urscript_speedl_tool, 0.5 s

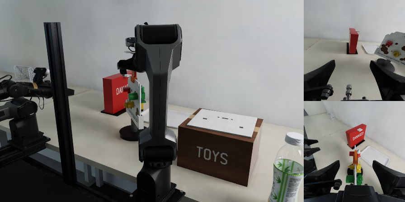R -60 205 987, -25 56 79, 95 1 30, 99. L -381 307 1067, 58 26 77, 81 -7 -58, 100. Camera 491, 0 31 95, 100 0 0

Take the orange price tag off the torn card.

speedl(in_tool([0.001, -0.001, 0.001, 0.01, 0.00, 0.00]), a=5) # right
rq_move(0) # right
speedl(in_tool([0.000, 0.000, 0.000, 0.00, 0.00, 0.00]), a=5) # left
rq_move(0) # left
